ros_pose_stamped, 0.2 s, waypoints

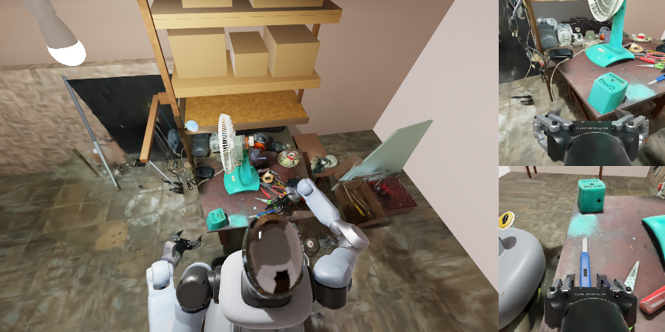R 467 -82 19, -17 68 -71, 97 25 0, 43. L 298 335 121, 79 -21 -58, -26 -97 0, 103. Camera -117 61 1216, 62 -2 -78, -1 -100 2
right_pose: {position: {x: 0.4668, y: -0.0815, z: 0.0188}, orientation: {x: -0.567, y: -0.730, z: -0.235, w: 0.300}}
right_gripper: {position: 0.0427}
left_pose: {position: {x: 0.2980, y: 0.3349, z: 0.1211}, orientation: {x: 0.882, y: -0.115, z: 0.453, w: 0.059}}
left_gripper: {position: 0.1034}

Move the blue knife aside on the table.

right_pose: {position: {x: 0.4635, y: -0.0745, z: 0.0109}, orientation: {x: -0.568, y: -0.729, z: -0.234, w: 0.301}}
right_gripper: {position: 0.0418}
